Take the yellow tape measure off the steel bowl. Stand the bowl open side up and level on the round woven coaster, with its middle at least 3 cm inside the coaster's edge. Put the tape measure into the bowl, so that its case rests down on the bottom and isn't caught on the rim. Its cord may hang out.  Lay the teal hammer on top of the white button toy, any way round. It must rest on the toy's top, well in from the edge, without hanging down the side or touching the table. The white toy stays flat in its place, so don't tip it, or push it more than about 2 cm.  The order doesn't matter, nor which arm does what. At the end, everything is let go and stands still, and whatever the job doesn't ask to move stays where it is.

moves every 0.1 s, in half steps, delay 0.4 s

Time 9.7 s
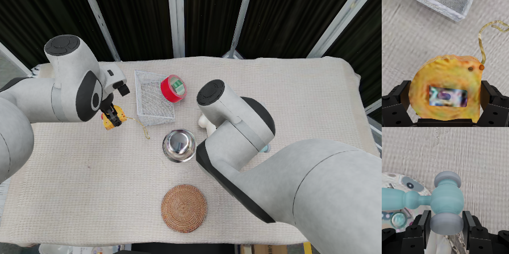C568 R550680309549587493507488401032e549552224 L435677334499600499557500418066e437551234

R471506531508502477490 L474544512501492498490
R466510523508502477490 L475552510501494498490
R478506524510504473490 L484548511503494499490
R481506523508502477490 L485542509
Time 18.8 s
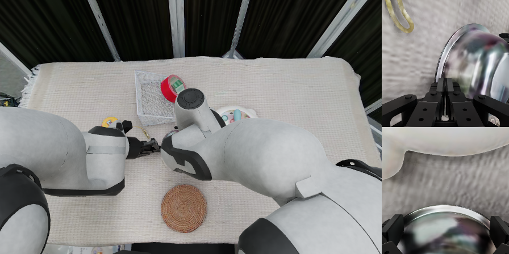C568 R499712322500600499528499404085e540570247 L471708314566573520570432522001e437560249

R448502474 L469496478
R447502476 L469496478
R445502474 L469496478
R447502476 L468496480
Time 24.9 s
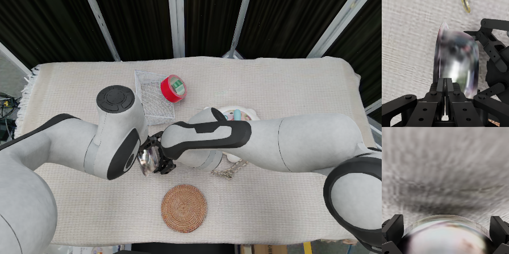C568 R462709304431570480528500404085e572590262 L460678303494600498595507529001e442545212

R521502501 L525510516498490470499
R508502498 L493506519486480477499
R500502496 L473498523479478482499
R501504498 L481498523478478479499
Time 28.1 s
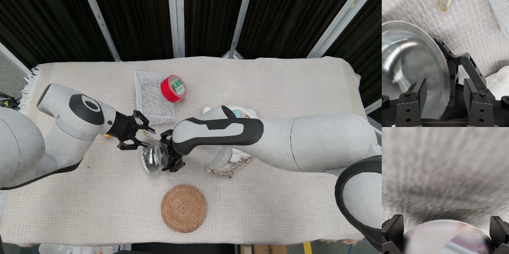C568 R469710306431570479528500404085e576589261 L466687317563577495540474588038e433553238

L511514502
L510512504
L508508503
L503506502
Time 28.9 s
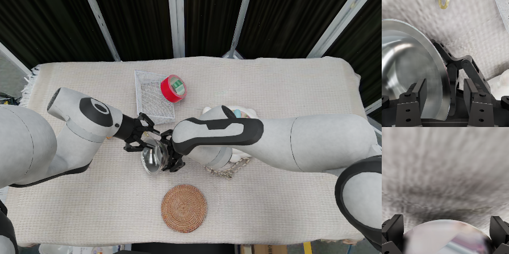C568 R469710306431570479528500404085e576589261 L469691317563577495540474588038e434554241

L499500502502498501462
L500500500500500500466
L501498498500500500474
L500498500500500500483
L499498502500500500488
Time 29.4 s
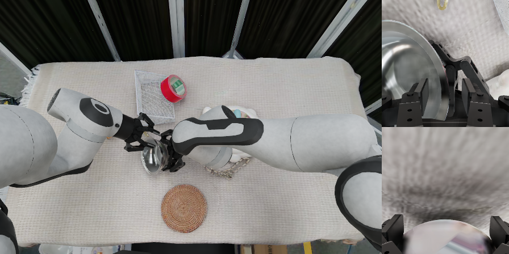C568 R469710306431570479528500404085e576589261 L469691317563577496539473588030e434554241

L500498500500500500488
L500498500500500500488
hold
hold
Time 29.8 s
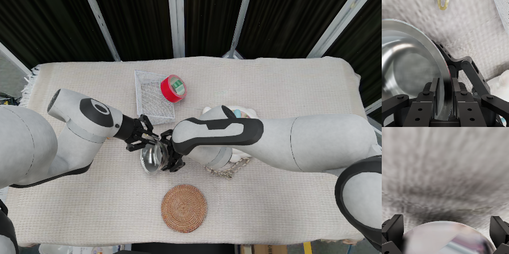C568 R469710306431570480528500404085e576589261 L469691317563577496539473588012e434554241

hold
L483476494
R500498500 L466452490
L470456491
L479466484
R502498501 L487474480
R522478507 L493474467504512509490
R542458512 L503482454505524518490
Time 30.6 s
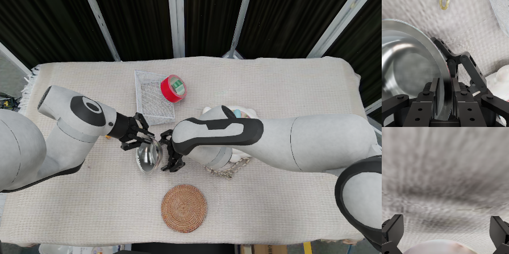C568 R469710306431570479528500404085e576589261 L465685317563577496539472588012e434552236

R551438513 L522506447505526522490
R542436508 L527514451505524522490
R522458502 L514510466503516514490
R518456502 L512506470504514512490
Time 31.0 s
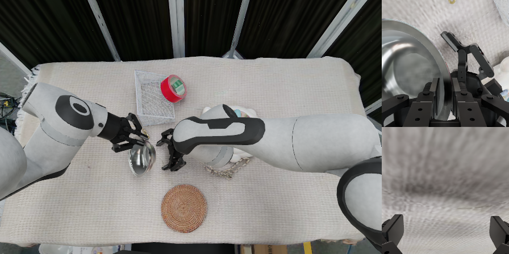C568 R472708307432570480528500404085e577587260 L462679311560580493546473585012e434549228

R519446503 L512508470506518513490
R525432506 L520510461505518515490
R540442509 L524508458504518517490
R551460513 L519510460505520518490
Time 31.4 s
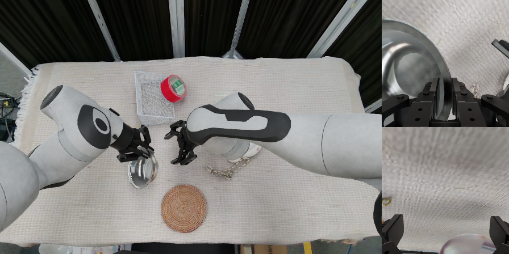C568 R480697309432570479528500404085e581578253 L467681302547587487562478576012e437547222

R551472513 L516508463505518515490
R552476514 L519506467505516515490
R554484516 L518508469505518515490
R565488520 L523508467505518515490
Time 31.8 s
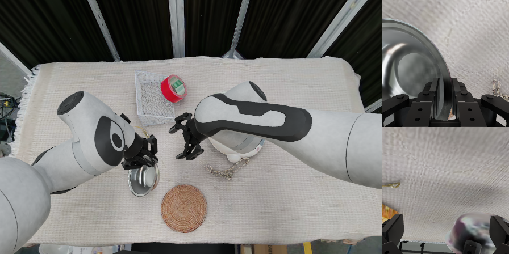C568 R486685311432570480528500404085e583571246 L470683294536592484574483565012e439546217

R571488522 L526508467505518515490
R568486520 L524508470505518515490
R565486518 L525508471505518515490
R538492510 L533510467505522518490
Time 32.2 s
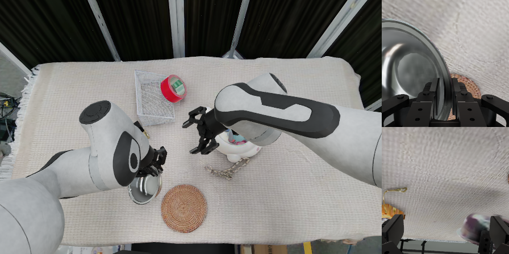C568 R498681314431570480528500404085e587568242 L474685287523596483584489554012e441545212

R511498505 L539510461508526521490
R491502499 L549512460507528523490
R494502501 L551512464507528523490
L550512470507528523490
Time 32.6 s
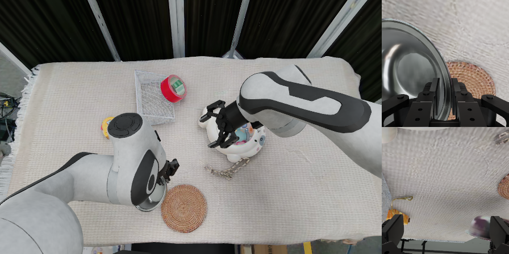C568 R512678318431570480528499404085e590568239 L480686280510598483591497541012e444545209

L553512472508526521490
L554512471506526520490
L554512468505528522490
L553512470505528522490
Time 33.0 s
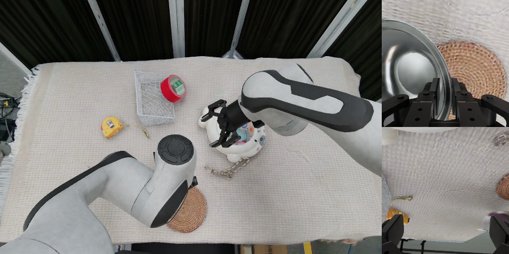C568 R512678318431570479528499404085e590567239 L489689272491599488597511521012e447545209

L550512473506526520490
L531508484503514514490
L519518493502508508490
L514524497501508506490
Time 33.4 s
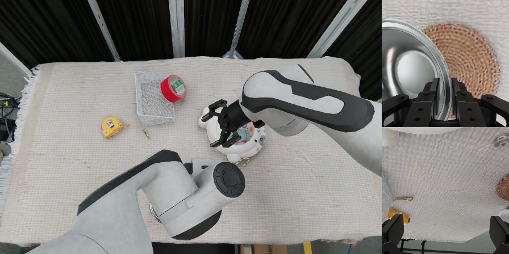C568 R512678318431570479528500404085e590568239 L500691265474596497597526501012e451547214

L516530489501506506490
L517520492501504503490
L506514502
L501514503
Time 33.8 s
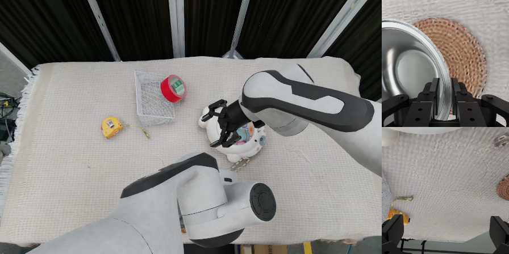C568 R512678318431570480528500404085e590568239 L506693262465594503593535491012e455549221

L503518499
L506518499
L504516500
L502516501
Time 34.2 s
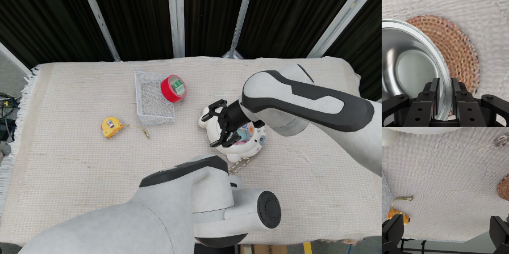C568 R512678318431570480528500404085e590568239 L507697261463593504592537489012e457551227

L502510501
L504504500
L506502499
hold
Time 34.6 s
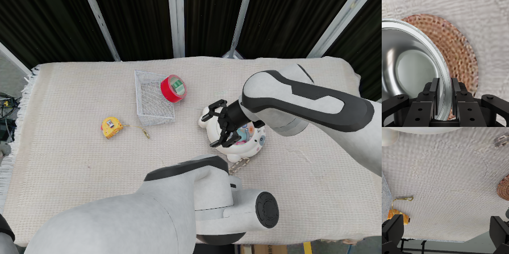C568 R512678318431570480528500404085e590568239 L508700261463593504592537489012e458552229

hold
hold
hold
hold
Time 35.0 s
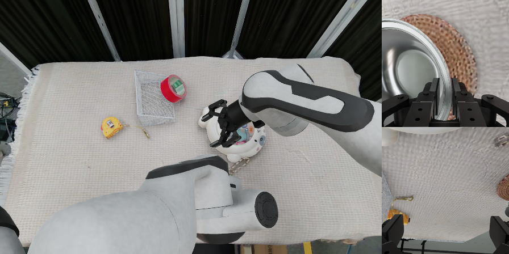C568 R512678318431570480528500404085e590568239 L508701261463593504592537489012e458553230

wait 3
L500500500500500500540
L500498500500500500540
L500498500500500500540
L500498500500500500540
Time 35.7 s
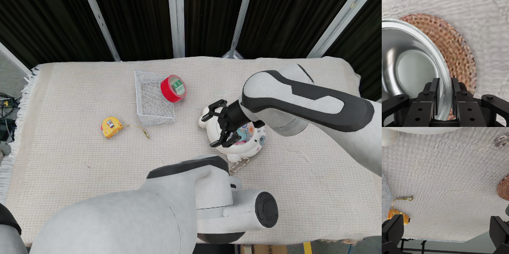C568 R512678318431570480528500404085e590568239 L508702261463593504592537489012e458553231

L508472498500500500540
L518446497500500500540
L504438512500504500539
L481452526498508499531
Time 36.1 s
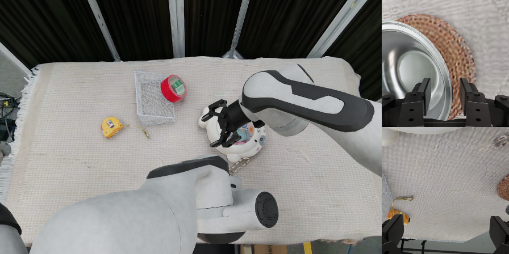C568 R512678318431570480528500404085e590568239 L508701261463593504592537489034e458553230

L453484541494510494522
L445498546495512492514
L442502543497512493506
L466502523498506496500
